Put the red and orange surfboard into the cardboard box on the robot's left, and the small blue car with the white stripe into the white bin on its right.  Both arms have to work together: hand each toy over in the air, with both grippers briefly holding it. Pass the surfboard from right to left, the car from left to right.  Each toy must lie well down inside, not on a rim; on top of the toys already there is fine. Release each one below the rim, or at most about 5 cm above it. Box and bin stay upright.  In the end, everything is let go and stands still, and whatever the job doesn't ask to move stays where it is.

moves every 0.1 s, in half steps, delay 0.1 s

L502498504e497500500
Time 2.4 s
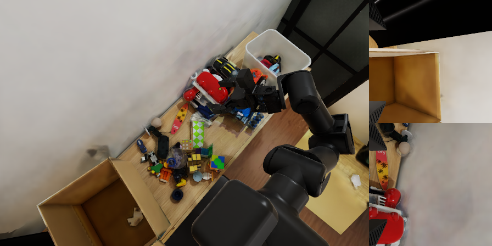C568 R525691359428559537547503588108e630685304 L427660214456560567584500555108e487660114

L502494515503504500500e486498501
L505490534505512497500e470496503
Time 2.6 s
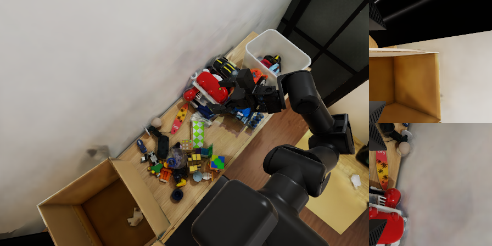C568 R525691359428559537547503588108e630685304 L428659216458559569585499552108e484660115

L509484551508516497500e454494507
L512478564510520495500e441492512
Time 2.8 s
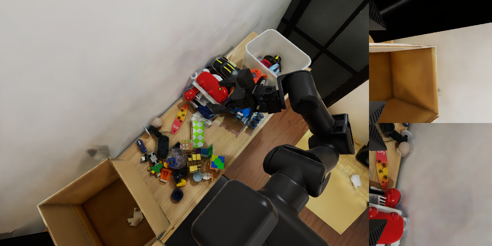C568 R525691359428559537547503588108e630685304 L429657222463557573588497547108e479659115

L520474577511524494500e429486517
L528472589511528491500e419482524
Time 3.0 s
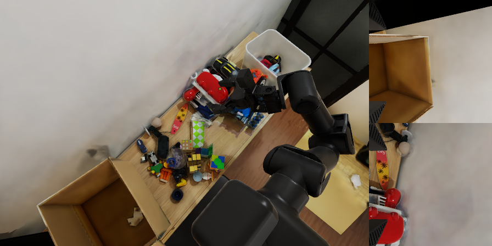C568 R525691359428559537547503588108e630685304 L430655228469556577591494541108e474658117

L537472597509530490500e413476532
L543472602511532488500e409470542
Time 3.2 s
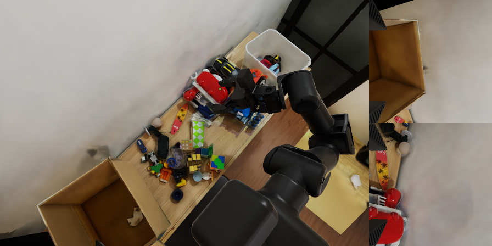C568 R525691359428559537547503588108e630685304 L434652238480554582595489530108e465656120

L550476606508534488500e407466551
L557482610502534486500e403456564
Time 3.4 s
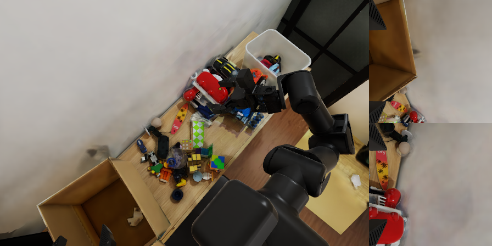C568 R525691359428559537547503588108e630685304 L439649249493551585597484518108e455652126

L566488612501532484500e406448575
L571498609498530485500e415444583
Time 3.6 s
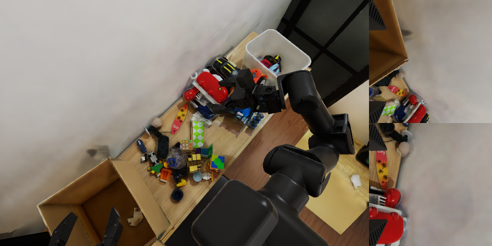C568 R525691359428559537547503588108e630685304 L446648262506551586598479506108e445647133

L577510606491530486500e423436592
L580522606487526488500e432430603
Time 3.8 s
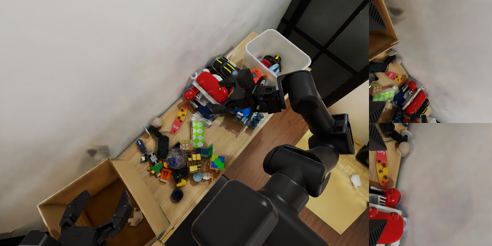C568 R525691359428559537547503588108e630685304 L454648273518553583597474496108e437640143

L579538600485522489500e445428609
L576556592480520493500e461426613
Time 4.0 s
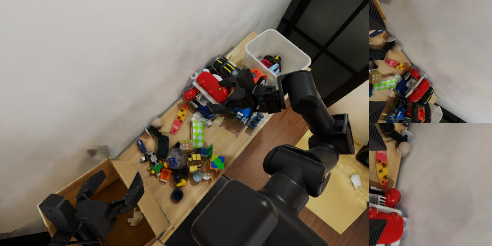C568 R525691359428559537547503588108e630685304 L463652284527556579595470489108e431633154

L571568585477516496500e474424619
L561580579477510501500e488426618
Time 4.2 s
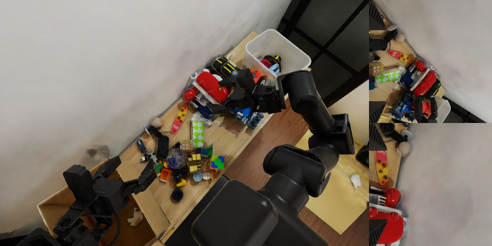C568 R525691359428559537547503588108e630685304 L471658293533561572593467486108e428625166

L549594568476508506500e504428616
L536602559475504510500e518430615
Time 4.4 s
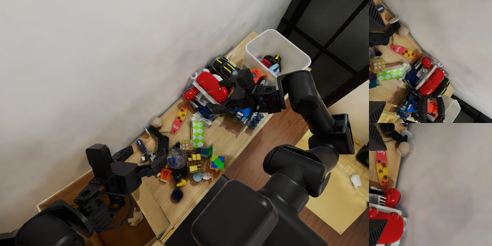C568 R525691359428559537547503588108e630685304 L477668301534568565593468485108e428617179

L521606551477500514500e529434612
L504606541478498518500e540440605
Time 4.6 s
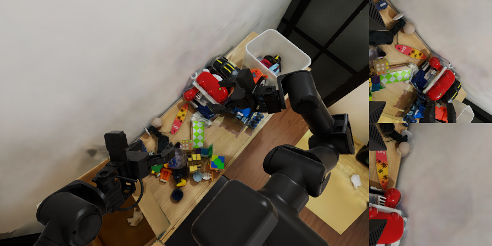C568 R525691359428559537547503588108e630685304 L480682308529576558595472488108e431609194

L486604533480498522500e548446599
L472596528483496525500e553454590
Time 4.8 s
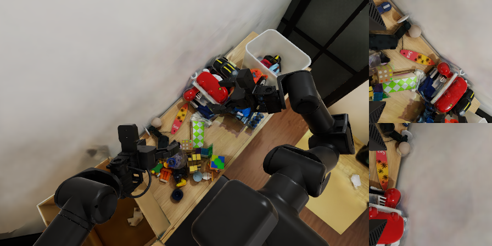C568 R525691359428559537547503588108e630685304 L480690310524581554597478490108e435605201

L463588523487496526500e557460583
L453576520489496528500e558468573
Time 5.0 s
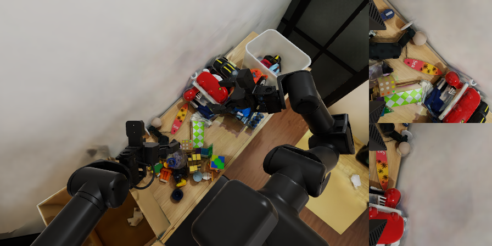C568 R525691359428559537547503588108e630685304 L476699313516585550599486492108e441601210

L446564516492496527500e557474565
L443550516493496526500e555478555
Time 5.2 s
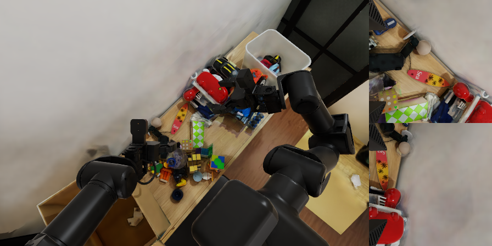C568 R525691359428559537547503588108e630685304 L471706315507588547600496493108e447598217

L445540510494496524500e549484547
L450526511498498520500e543488536
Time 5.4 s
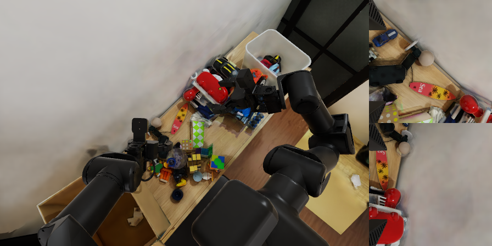C568 R525691359428559537547503588108e630685304 L466711316499589545600504494108e452596223

L458518508498498517500e534490528
L468510506499498513500e525494520
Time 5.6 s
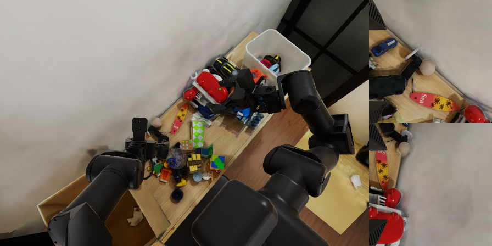C568 R525691359428559537547503588108e630685304 L462713317493589545599510495108e456595226

L482504505499500507500e516496512
L490500502e507498504
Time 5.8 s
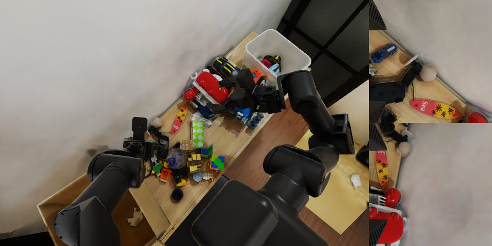C568 R525691359428559537547503588108e630685304 L460714317491589544599513495108e458595227

L496498502
hold
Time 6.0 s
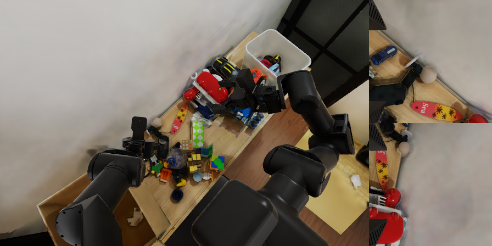C568 R525691359428559537547503588108e630685304 L460714317490589544599513495108e458595227

hold
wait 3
R496500496500498500500 L497508500499492501460
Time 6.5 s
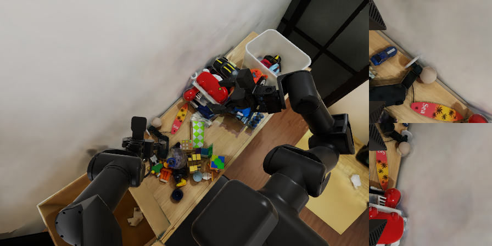C568 R525691359428559537547503588108e630685304 L459714317490589544599513495108e458595228

R493498493501494501500 L496514499496486502460
R487496488501490501500 L494528497492478503460e478530515
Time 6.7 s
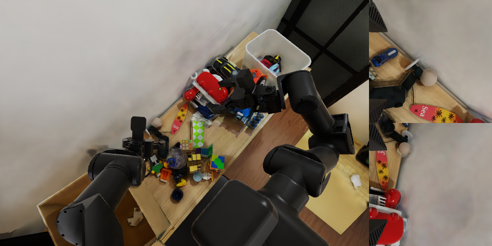C568 R524691358427559534545503589108e630686305 L458715317485590541599516502079e457596229

R485494487501490501500e520476496 L489536498489470506460e473542521
R481494483503486503500e525472496 L494542497489468501471
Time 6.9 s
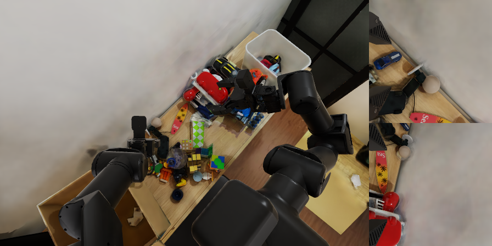C568 R522690357425558533542503591108e631685304 L456718316480591537598518511061e456599231

R482502476501484501500 L493540499489466503482
R477498474501482501500 L489542498488466505492e472562528
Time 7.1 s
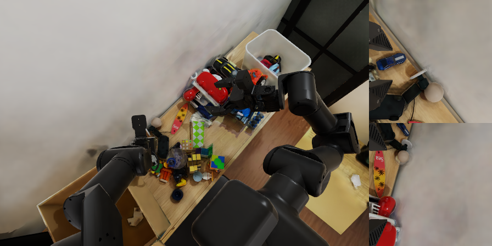C568 R520690354422557527535503594108e632683304 L454723316472592528594521526044e454605235

R473494473503480503500 L496546499487468502500e468570527
R472490475503480503500e506486505 L497546500492474500500
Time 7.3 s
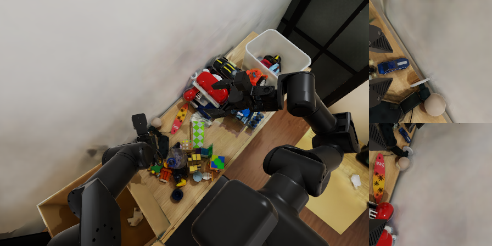C568 R518690352421556523529502596108e632682305 L452726315468592522591524534043e452610237

R472492472502480504500e509482508 L499544501494480500500
R476498473501480501500 L494540500496488502500e477556511
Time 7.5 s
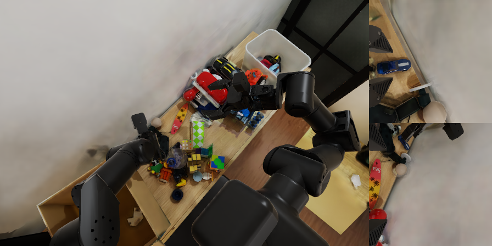C568 R514688349418554518522502597108e633681306 L452731315466592517588525540043e450616239

R474498472501480501500 L499540501497494500500e472556504
R473494473503480503500 L500538500
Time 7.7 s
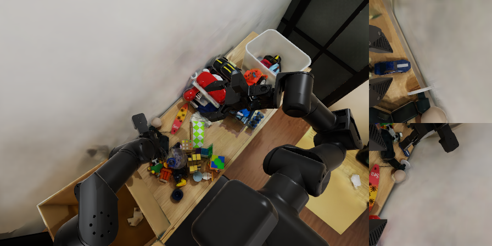C568 R511688345416554510513501599108e633680307 L451735316465592515587526542043e448622240

R473494473502480504500 L501534501
R472496472502480504500 L499518501501500499466e477538493
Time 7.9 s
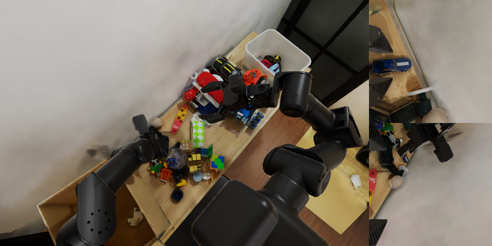C568 R509687343415552506507501600108e633679308 L451737316465592515587526542043e447624240

R473496473503480503500 L501508499499500499466e471538487
R474496472501480501500 L506504500500498497475
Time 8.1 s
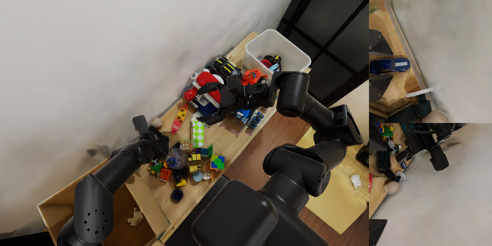C568 R506686340414551500500500600108e632678310 L450738316465592515587526542023e445627240

R473496473500480503500 L507502501501500499486
R473494476502480504500 L503482497500500497486e478516480
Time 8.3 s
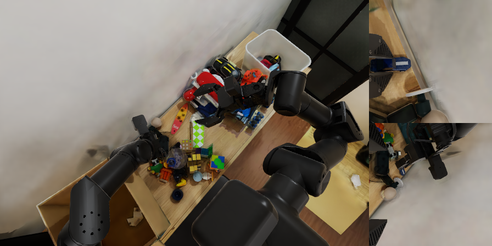C568 R503686337414550492491499600108e632676312 L451737316465593516587526541023e443629238

R474494475503480503500 L503460497501500496486e470512471
R477494477503482503500 L511442502507498490490
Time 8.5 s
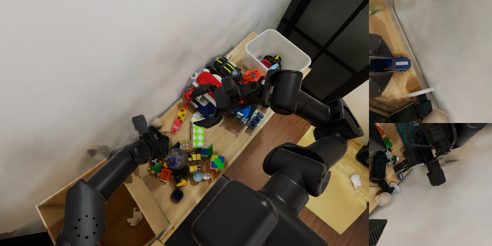C568 R501685335414549488485499599108e631675314 L450734316466593516587525542023e441629236

R479496481503486503500 L521434500509500487490
R482498484501488501500 L518430500509500487490
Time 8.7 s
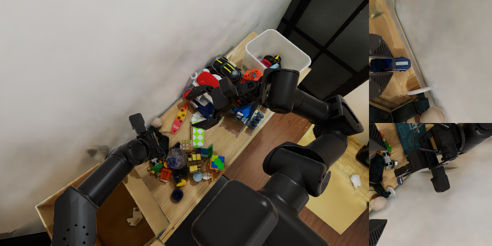C568 R499685333414549484480497598108e631674316 L452728316471594518588519543023e439627232

R479496481501484501500 L528434501512500481490e468498452
R478494480502484504500 L540436503517500475490e463508445
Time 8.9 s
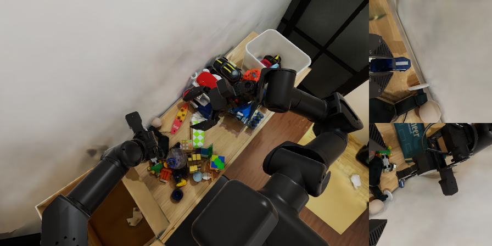C568 R497684330415548479474497597108e630672318 L455721316477595522589512543023e436626227

R482496484500488503500 L537454501514500478490
R481498483501488501500 L538454499512500478490
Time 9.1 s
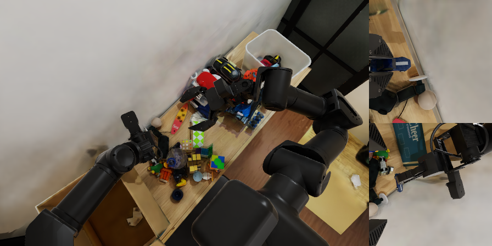C568 R495684329415547475470497595108e629671320 L458716316485595527590502544023e433626223

R475498477503484503500 L543444500516500474490
R479500481501486501500 L530450503515500481490
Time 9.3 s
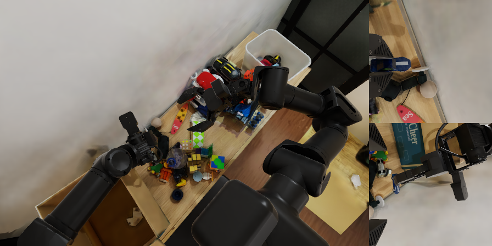C568 R492683326416546471465495593108e628669322 L463711316494595532589491544023e431626219

R475504480501488501500 L533452500513500479490
R466502475501486501500 L543444500516500474490e481516459
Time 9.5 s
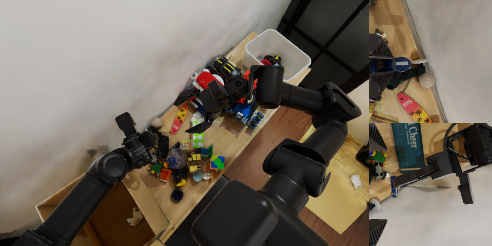C568 R490683324417546467461494592108e626666325 L466706316501593536588483543023e429626214

R473504479501488501500 L530452503513500479490e482520466
R473508482501492501500 L535456499513500479490
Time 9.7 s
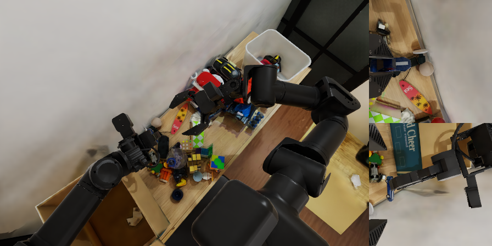C568 R487684322419546464456494590108e624663329 L469701316507591541587474542023e427627211

R469512480501492501500 L541450499514500475490
R475512483501492499500 L533454500513500479490
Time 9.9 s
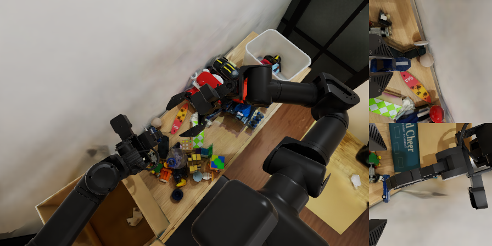C568 R483685320419545462454493589108e622658331 L473695316516588546584464541023e426629208

R482512490 L527462500510500482490
R485508492 L525466499509500484490
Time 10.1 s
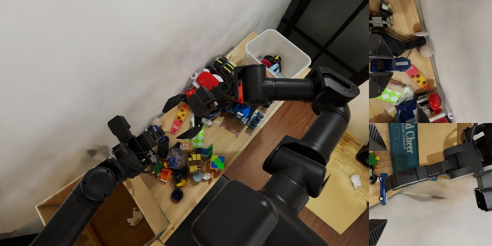C568 R481686319420546461453493588108e620654334 L476692316521585549581457539023e425629205

R490508493 L521472500509500487490e491522484
R493506496 L517478499507500490490e492526488
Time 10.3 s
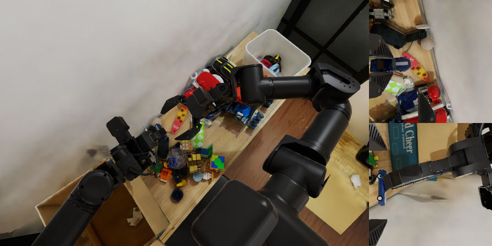C568 R480687318420546461453493588108e619651335 L478688316526581552579451537023e424631203

R493504496 L515484498504500490490
R494502497 L508488500503500494490
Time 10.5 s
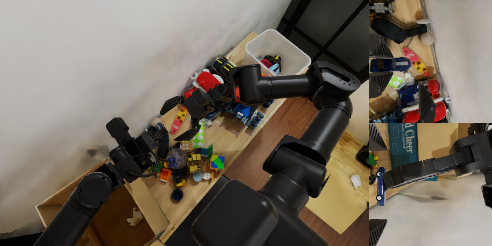C568 R479687317420546461453493588108e619649336 L479687316527580553578449537023e424632203

R496504499 L507490501504500496490
R496502499 L508488500503500494490
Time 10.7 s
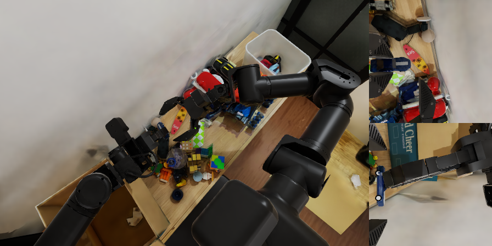C568 R479687317420546461453493588108e618647337 L480686316529579554577447536023e424633202

R496504499 L507490498503500494490
R496504499 L506490500e496522496
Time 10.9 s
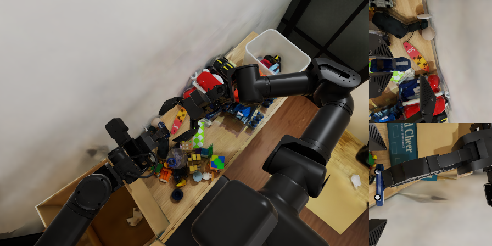C568 R478687317420545461453493588108e617646337 L481684316530578555576446536023e423634202

R499506499 L507492498503500497490e496526496
R499506499 L508490500503500494490
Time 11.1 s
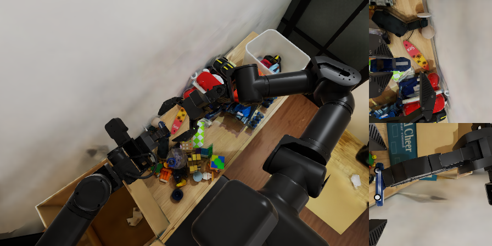C568 R478687317420546461453493588108e617645337 L481684316531577555576445535023e423635201

R499504499 L506494500
hold
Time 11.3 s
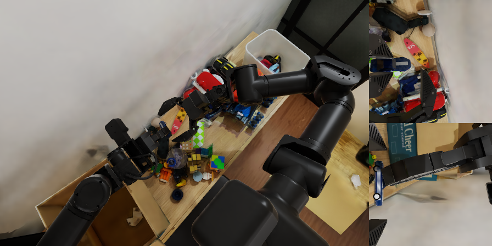C568 R478687317420546461453493588108e617644338 L482683316532577556575444535023e423636201

hold
hold
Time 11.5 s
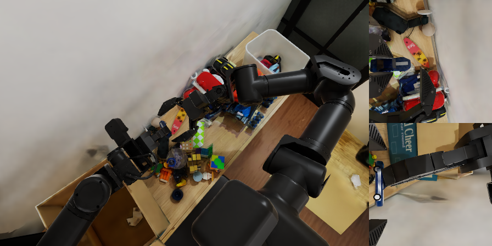C568 R478688317420546461453493588108e616644338 L482683316532577556575443535023e423636201

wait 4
R501500499500500500480
R504502496500500500480
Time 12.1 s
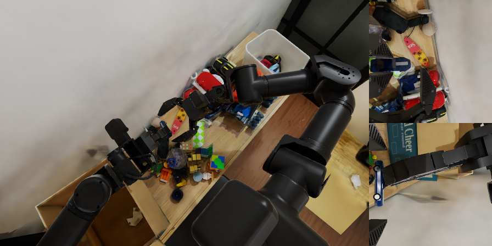C568 R478688317420546461453493588105e617644337 L482683316532577556575443535023e423636201

R503502494499500501460
R500498497500500503460
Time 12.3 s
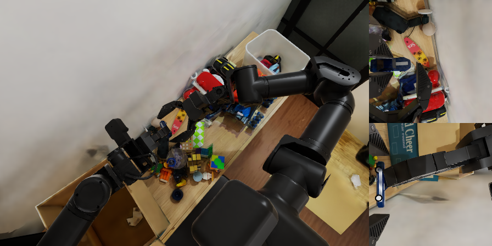C568 R478688316420545461453493588084e617645337 L482683316532577556575443535023e423636201

R500498500500500500466
R500500500500500500479
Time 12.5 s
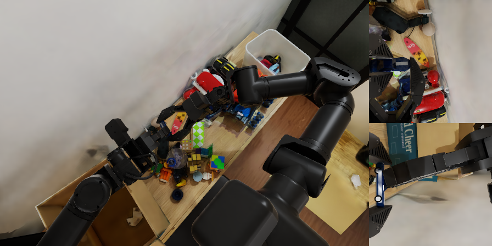C568 R478688316420545461453493588071e617646337 L482683316532577556574443535023e423636201

R500500500500500500479
R500500500500500500479
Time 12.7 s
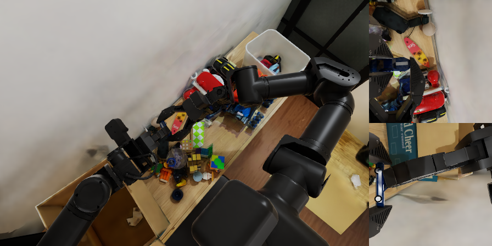C568 R478688316420545461453493588071e617646337 L482683316532577556574443535023e423636201

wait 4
L500500500500500500523
L500500500500500500523
